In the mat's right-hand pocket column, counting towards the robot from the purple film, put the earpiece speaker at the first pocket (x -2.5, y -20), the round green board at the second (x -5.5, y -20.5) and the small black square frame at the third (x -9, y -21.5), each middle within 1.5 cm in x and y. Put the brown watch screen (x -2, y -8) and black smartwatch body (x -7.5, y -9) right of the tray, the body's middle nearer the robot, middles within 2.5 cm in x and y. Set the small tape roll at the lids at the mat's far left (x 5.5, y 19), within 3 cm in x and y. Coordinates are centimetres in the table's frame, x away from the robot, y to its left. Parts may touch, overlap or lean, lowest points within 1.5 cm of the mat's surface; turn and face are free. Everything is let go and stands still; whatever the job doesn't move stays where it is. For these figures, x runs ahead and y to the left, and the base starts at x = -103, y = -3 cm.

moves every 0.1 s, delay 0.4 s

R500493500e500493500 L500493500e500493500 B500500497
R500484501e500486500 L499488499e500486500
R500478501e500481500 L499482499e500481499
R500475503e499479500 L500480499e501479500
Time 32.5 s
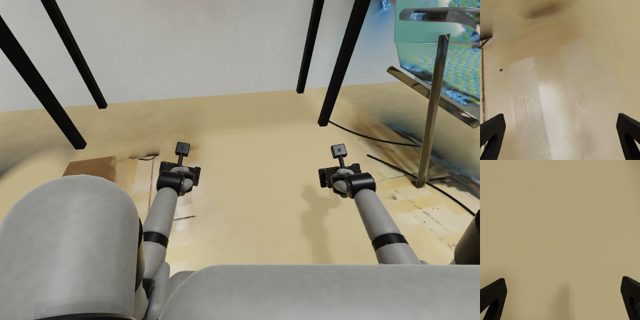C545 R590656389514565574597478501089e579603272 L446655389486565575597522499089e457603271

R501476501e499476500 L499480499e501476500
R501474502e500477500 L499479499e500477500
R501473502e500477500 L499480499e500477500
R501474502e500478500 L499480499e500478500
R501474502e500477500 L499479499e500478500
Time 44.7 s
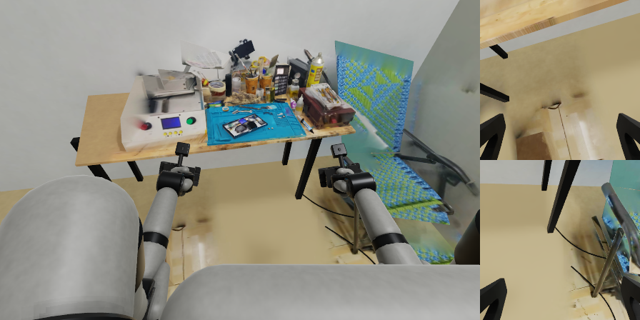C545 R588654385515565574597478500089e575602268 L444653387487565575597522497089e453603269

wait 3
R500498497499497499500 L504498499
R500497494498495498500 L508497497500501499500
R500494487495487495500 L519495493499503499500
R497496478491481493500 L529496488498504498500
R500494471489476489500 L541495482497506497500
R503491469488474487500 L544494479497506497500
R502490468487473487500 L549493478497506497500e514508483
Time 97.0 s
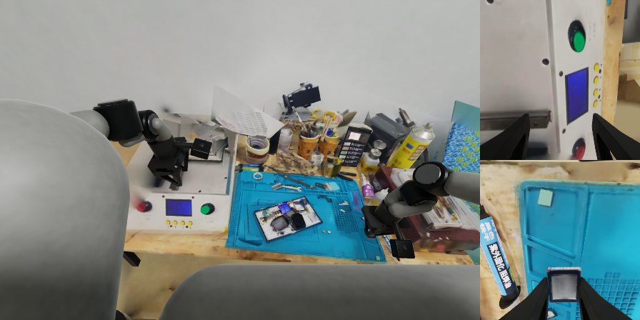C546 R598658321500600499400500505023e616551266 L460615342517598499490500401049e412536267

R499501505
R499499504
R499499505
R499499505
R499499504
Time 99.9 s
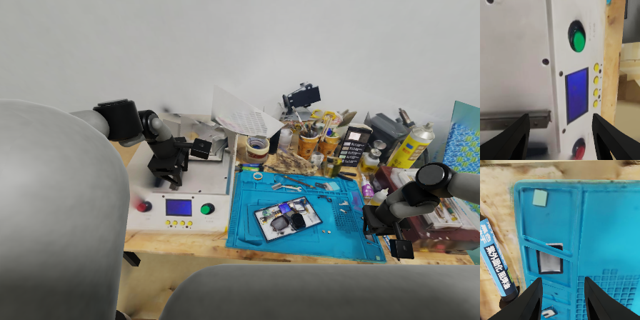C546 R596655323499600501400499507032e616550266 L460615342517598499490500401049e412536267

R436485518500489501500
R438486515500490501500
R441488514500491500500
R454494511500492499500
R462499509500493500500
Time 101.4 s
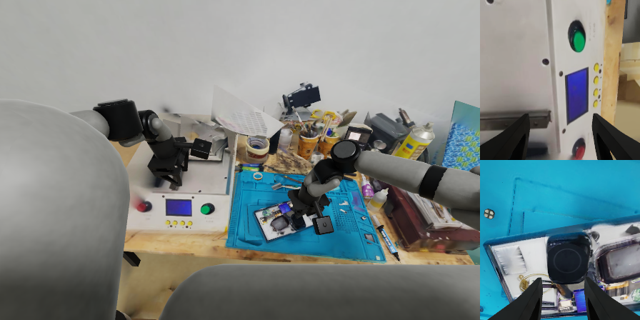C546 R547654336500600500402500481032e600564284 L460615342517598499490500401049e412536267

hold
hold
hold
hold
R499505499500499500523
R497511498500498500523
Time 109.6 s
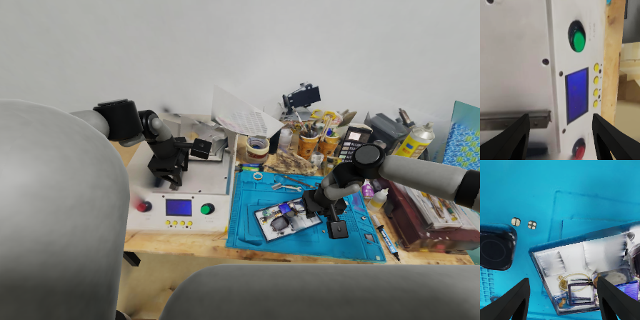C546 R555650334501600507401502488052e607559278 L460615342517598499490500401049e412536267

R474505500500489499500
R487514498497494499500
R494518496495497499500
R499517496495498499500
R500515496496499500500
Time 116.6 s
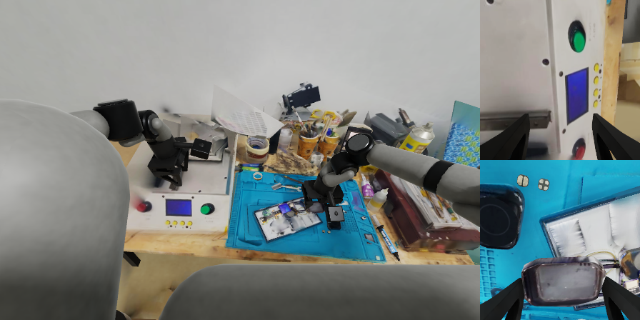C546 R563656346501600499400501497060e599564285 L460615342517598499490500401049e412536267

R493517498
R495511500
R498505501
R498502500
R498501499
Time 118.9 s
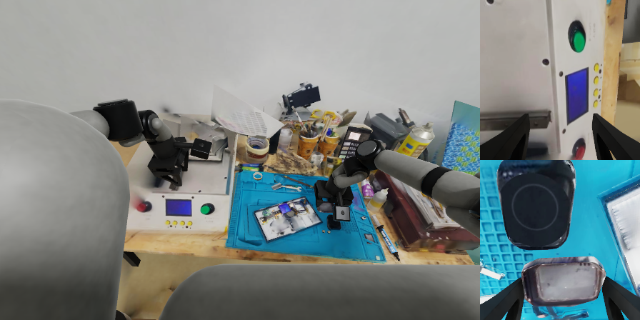C546 R573663350500600500401500510062e597568286 L460615342517598499490500401049e412536267

hold
R501493499
R501487500
R496474499500498500500
R494466499501496499500
R480469501503492499500
R471478500505489499500
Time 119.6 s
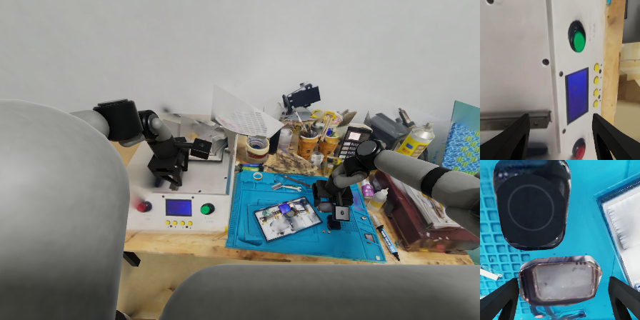C546 R573663350499600500401499511069e597567286 L460615342517598499490500401049e412536267

R458484496505486500500
R451485494505483500500
R452485497506483499500
R451483499506483500500
R461490498505487500500
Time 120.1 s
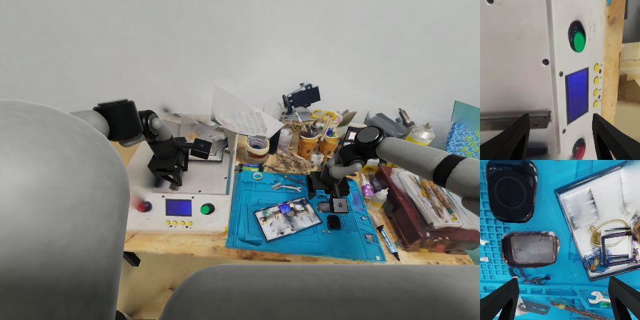C546 R563651349498600504400498499069e600562285 L460615342517598499490500401049e412536267

R470498497504489500500
R484510498502494499500
R490517497500496500500
R496520495
R499518495
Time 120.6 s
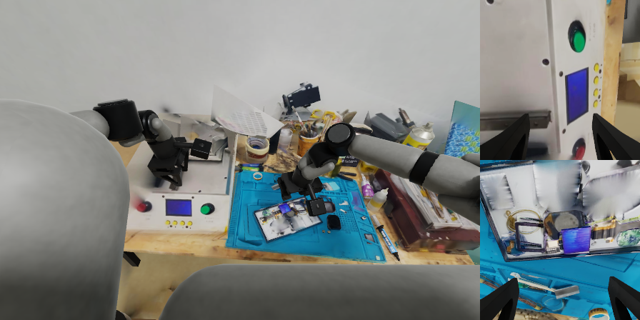C546 R541646348496599512403499474069e596563288 L460615342517598499490500401049e412536267

R499513497
R498511497
R499506498
R499502499
hold
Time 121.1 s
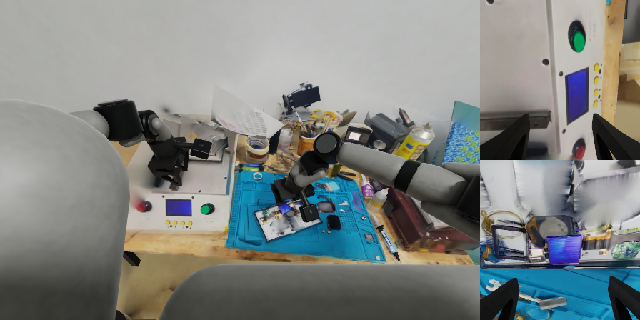C546 R538653348495599513405500469069e593568289 L460615342517598499490500401049e412536267

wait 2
R500500500500500500495
R500499500500500500495
R500499500500500500492
R500499500500500500492
R500499500500500500492
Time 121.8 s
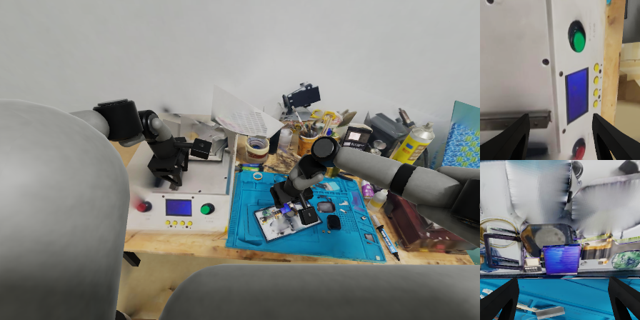C546 R537655347495599513405500469068e592569288 L460615342517598499490500401049e412536267

R500499500500500500492
R500499500500500500492
R500499500500500500492
R500499500500500500492
R500499500500500499492
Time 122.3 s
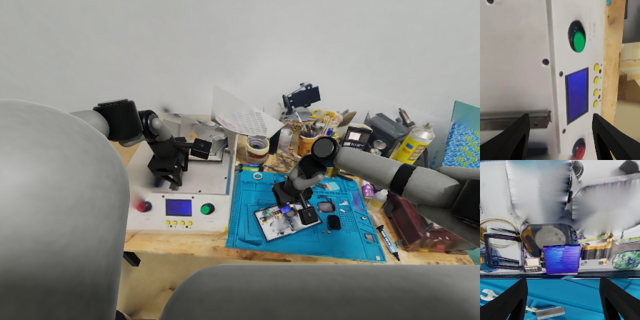C546 R537655347495599513405500469054e592569288 L460615342517598499490500401049e412536267

R500499500500500499492
R500500499500500500492
R500500499500500500492
R501500499500500500492
R501500499500500500492
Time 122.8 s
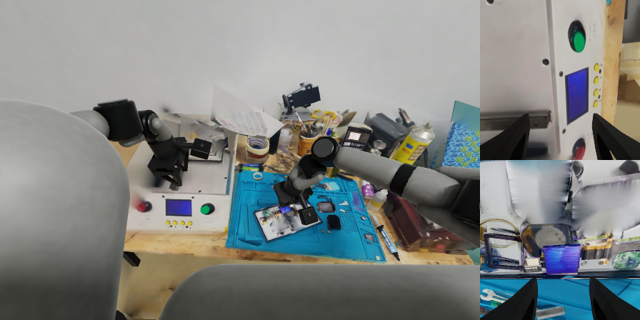C546 R537655347495599513405500469038e592569288 L460615342517598499490500401049e412536267

R501500499500500500494
hold
hold
hold
hold
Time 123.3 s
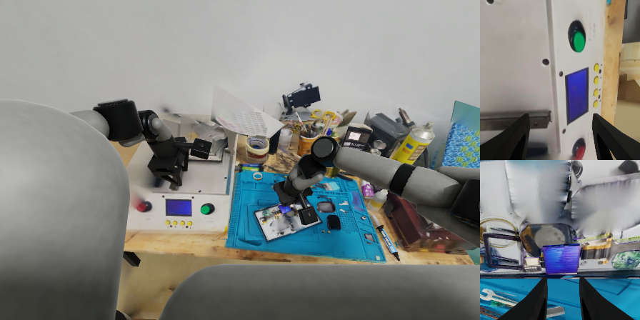C546 R537655347495599513405500469023e592569288 L460615342517598499490500401049e412536267

R500506500
R500511500500501500500
R500517500
R498518500
R497513501
R498508500
R500504498499501499500
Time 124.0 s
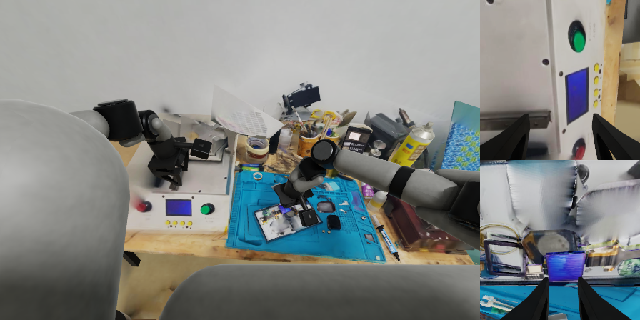C546 R538658347496599513405500469022e591570288 L460615342517598499490500401049e412536267

R502503494497501498500
R503503492496501498500
R504503492496500498500
R505503491496500497500
R506503490496500497500
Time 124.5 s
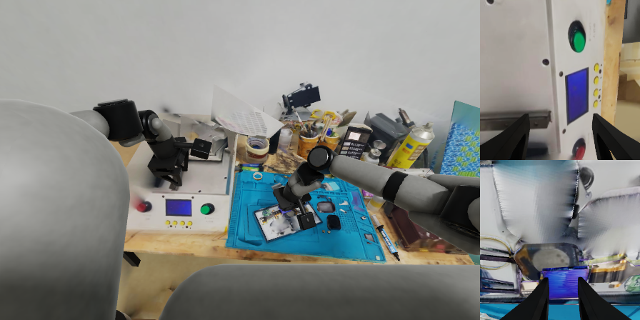C546 R538662347496599513405500469022e590573288 L460615342517598499490500401049e412536267

R505496492497500498500
R503489494498499498500
R503477497
R502466501
R496465504503499499500
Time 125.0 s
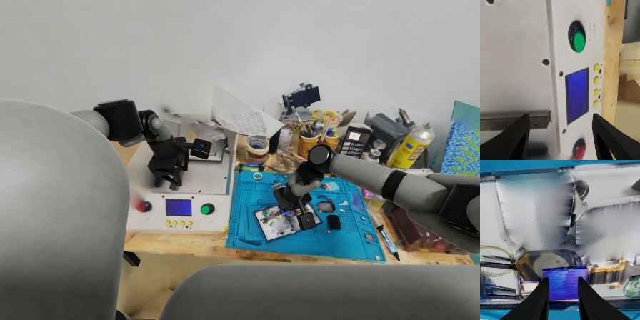C546 R538662345498600509404500471022e590572289 L460615342517598499490500401049e412536267

R490470502505499498500
R477482500509498499500
R468491500512497499500
R469498501511498499500
R471502498507498499500
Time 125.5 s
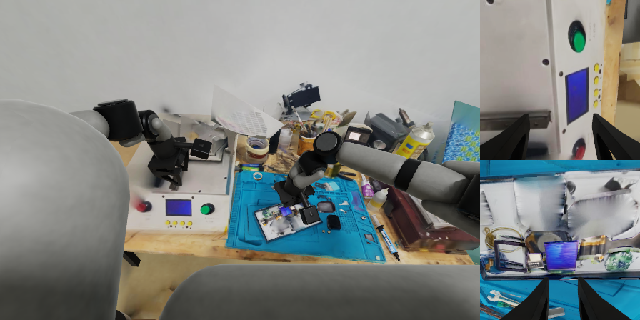C546 R537650344499600509405501470022e593567289 L460615342517598499490500401049e412536267

R479509499501498499500
R487516500496499499500
R496518500494500499500
R497514498494500500500
R497509501495500501500
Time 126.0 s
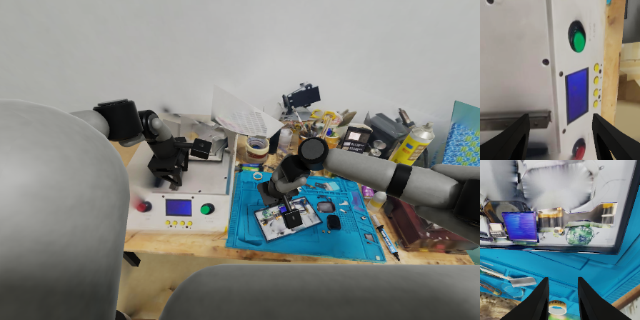C546 R524647344499597524406507468022e591569289 L460615342517598499490500401049e412536267

R497508501495499500500
R498509499496499500500
R498508499496499500500
R498504500
hold
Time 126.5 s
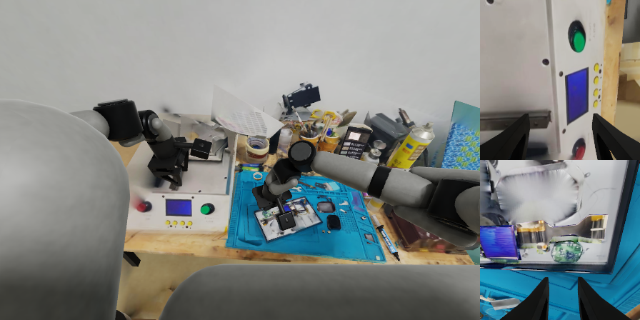C546 R522655344500599515406505468022e585572291 L460615342517598499490500401049e412536267

R498498501
hold
hold
hold
hold
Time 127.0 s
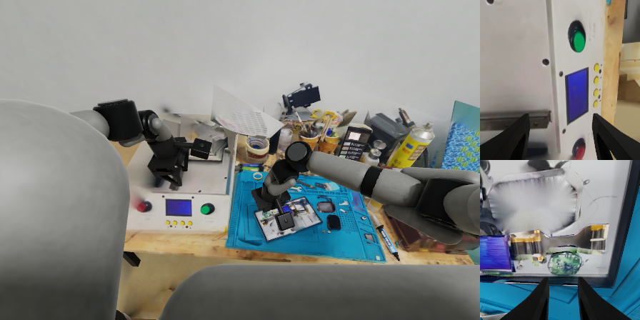C546 R522658344500599511406504467022e582573292 L460615342517598499490500401049e412536267

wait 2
R500504500499500500519
R500507501497500500519
R500512500495501500512
R498514499493500500500
R498512498495500500500
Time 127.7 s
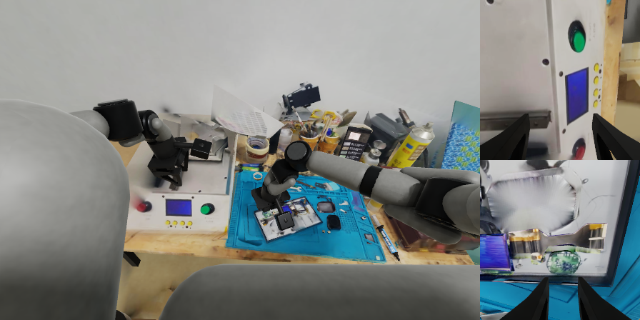C546 R522658344500599510406503467025e581573293 L460615342517598499490500401049e412536267

R496507498497500501500
R496504498498500501500
R499504499498500500500
R500503499
R500502499
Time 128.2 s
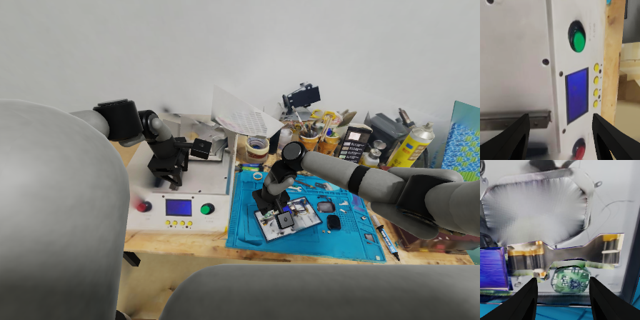C546 R522663344501600503406501467040e576574295 L460615342517598499490500401049e412536267

R500502499
R500502499
R500502499
R500502499
R500502499
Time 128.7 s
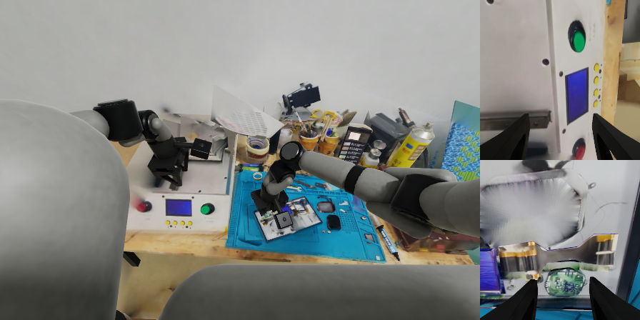C546 R522664344500600501406500466040e574575295 L460615342517598499490500401049e412536267

R500502499
R500502499
hold
R500502499
hold
R500502499
R500502499500500500495
R500502499500500500495
R500502499499501500492
R499502498499501500492
R499502498500501500492
R499502498500501500492
R499502499500501501492
R499502498500501501495
R498502497500501500495
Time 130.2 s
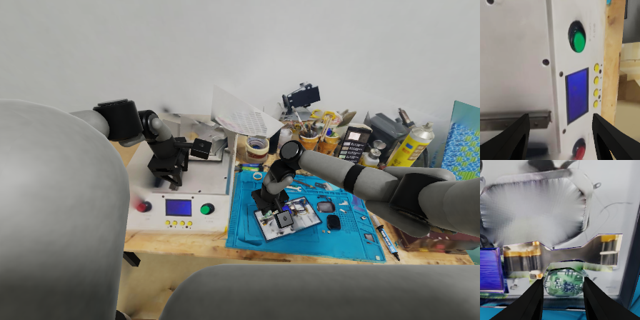C546 R522664345501600500406501466030e574575296 L460615342517598499490500401049e412536267

R498502498500501500506
R498502498
R499502498
R499502498
R499502498
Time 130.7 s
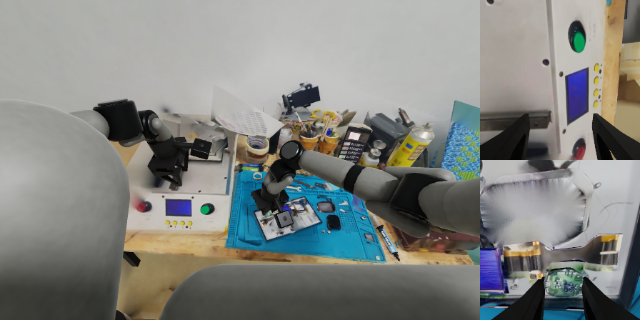C546 R522664345501600500406501466029e574575296 L460615342517598499490500401049e412536267

R499502498
R499502498
R499502498
R499502498
R498502498
R498502498
R499502498
R499502498
R499499498
R499497498502501500500
R499494499503500501500
R503492499504500500500
R505489499505500499500
R503486499506500499500
R503488501505500499500
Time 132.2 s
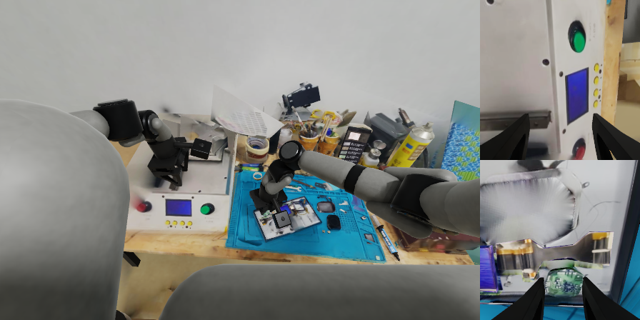C546 R520662345499600502406500467029e575575295 L460615342517598499490500401049e412536267

R504491501504500499500
R504494501
R503497500
R503499500
R502499500
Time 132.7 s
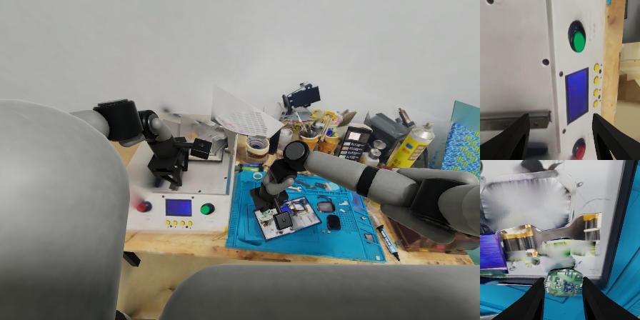C546 R520658344499600510406502467029e581574293 L460615342517598499490500401049e412536267

hold
R502499500
hold
hold
hold
hold
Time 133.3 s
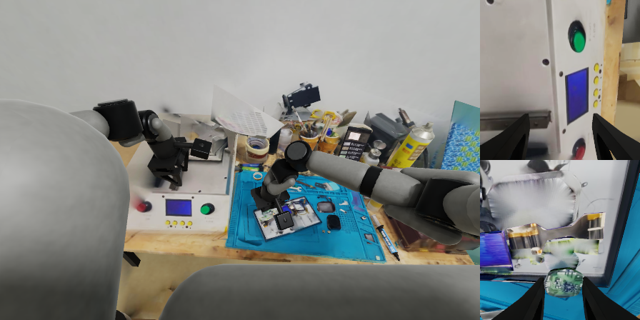C546 R521657344499599511406503467029e582573292 L460615342517598499490500401049e412536267

hold
R506499499500502500500
R512499498500504500500
R528499496499508500500
R540500494498511501500
R551501493498513500500
R555501492498515500500
R553500491497515501500
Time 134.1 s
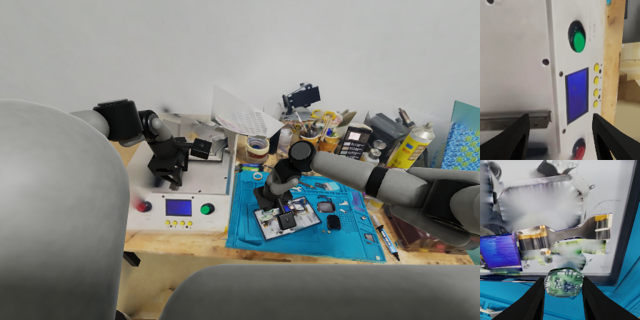C546 R524656344499599512405503470029e586572291 L460615342517598499490500401049e412536267

R553500492497515501500
R553500493498515501500
R552500492498514501500
R551500491498514501500
R551499492498515501500
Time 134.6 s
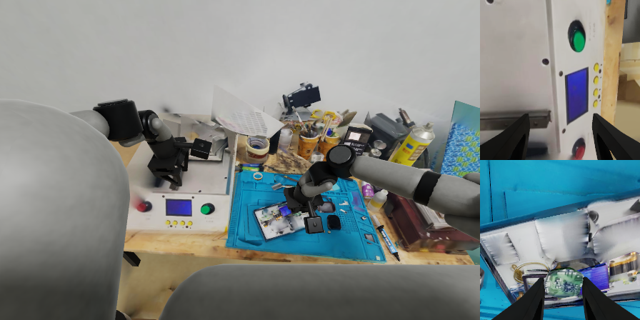C546 R548656340501600508400502492029e600566282 L460615342517598499490500401049e412536267

R551499492498515501500
R552499492498515501500
R553500492498515501500
R554500492498515501500
R547505493498513501500
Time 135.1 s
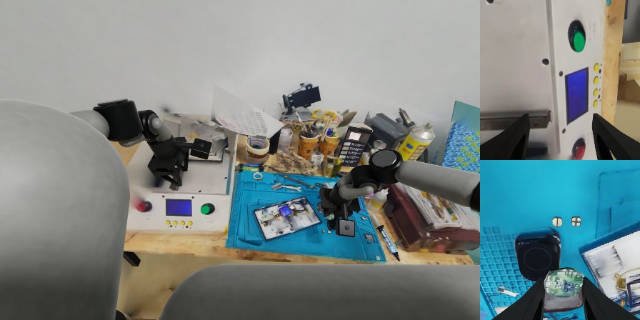C546 R572655336501600504401501517029e610558274 L460615342517598499490500401049e412536267

R540511494498511501500
R523520494499506501500
R509525495499503501500
R498521497
R494514500
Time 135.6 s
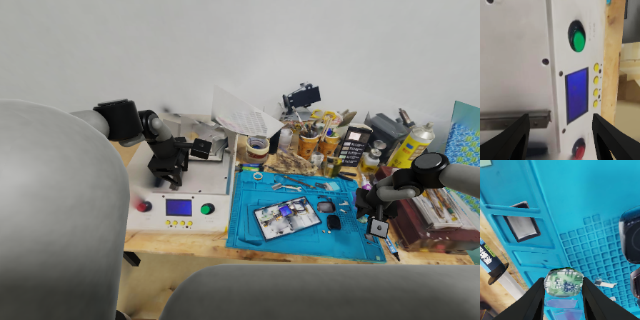C546 R597656333501600501408501540029e615553268 L460615342517598499490500401049e412536267

R497505502
R500502502
hold
hold
hold
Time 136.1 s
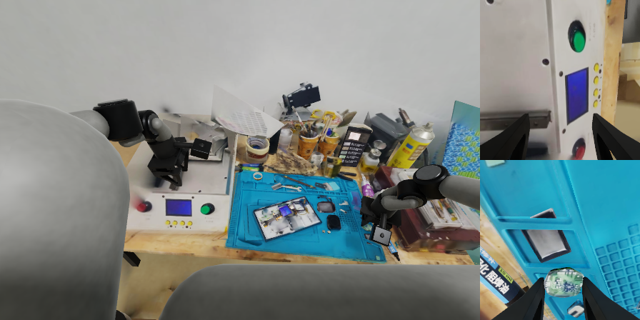C546 R602664331501600500411501545029e614557269 L460615342517598499490500401049e412536267

hold
hold
hold
hold
hold
R500499500500500500514
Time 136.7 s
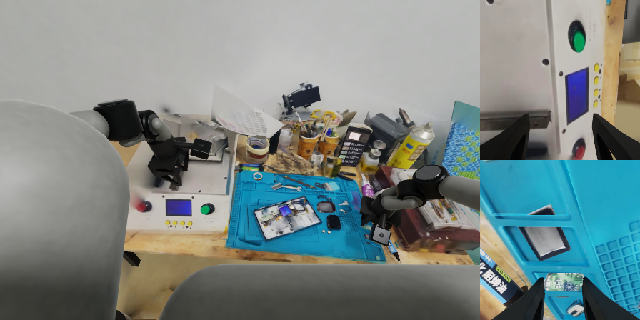C546 R602664332501600500411501545029e613558269 L460615342517598499490500401049e412536267

R500499500500500500508
hold
hold
hold
hold
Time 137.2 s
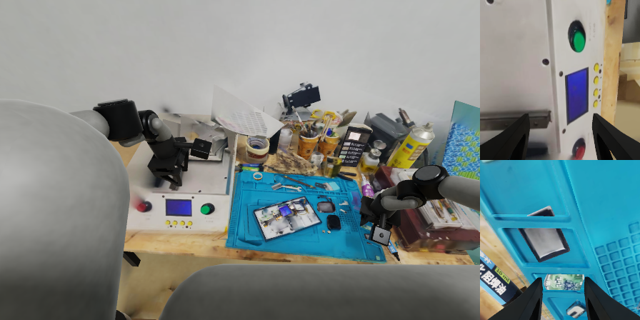C546 R601664332501600500410500545035e613558269 L460615342517598499490500401049e412536267

R500493500
R500486500
R500470495
R503456492
R506453484
R508457476
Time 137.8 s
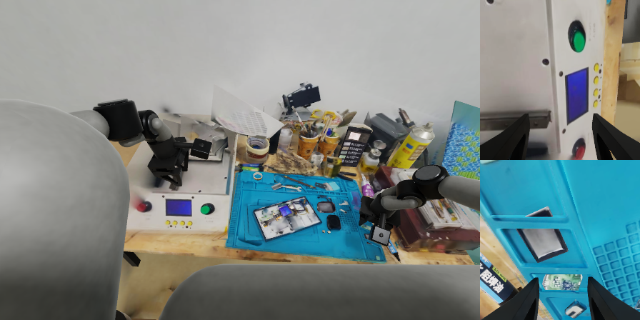C546 R601664332500600500411500545037e614556268 L460615342517598499490500401049e412536267

R507471476
R507481484
R504491495
R499495498
hold
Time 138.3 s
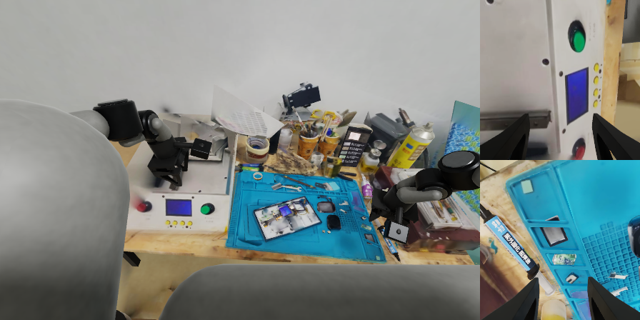C546 R600645324499600500410499544037e618541262 L460615342517598499490500401049e412536267

hold
hold
hold
hold
hold
hold
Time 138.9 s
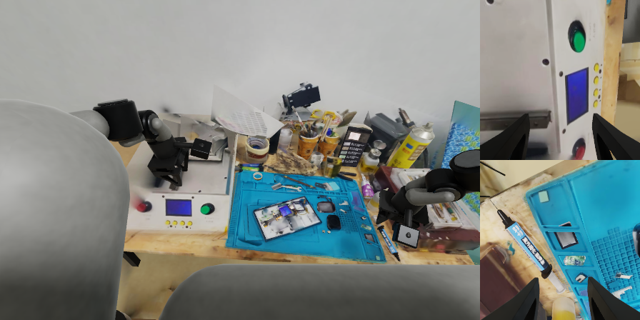C546 R601642321500600500410500544037e619536259 L460615342517598499490500401049e412536267

hold
hold
hold
hold
hold
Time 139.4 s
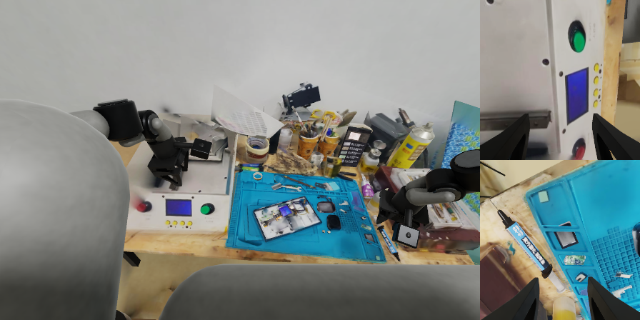C546 R601642321500600500410500544037e619536259 L460615342517598499490500401049e412536267

hold
hold
hold
hold
hold
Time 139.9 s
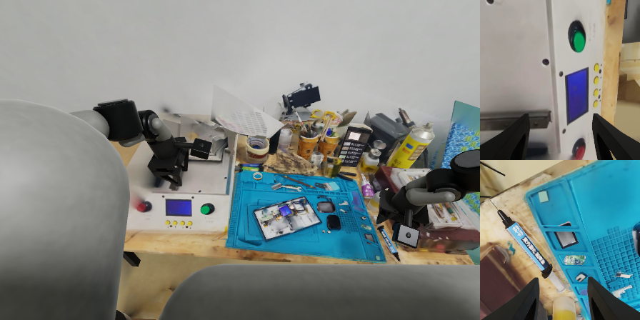C546 R601642321500600500410500545037e619536259 L460615342517598499490500401049e412536267

hold
hold
hold
hold
hold
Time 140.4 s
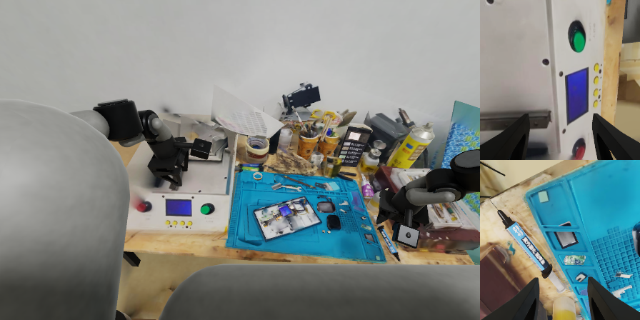C546 R601642321500600500410500545037e619536259 L460615342517598499490500401049e412536267

done
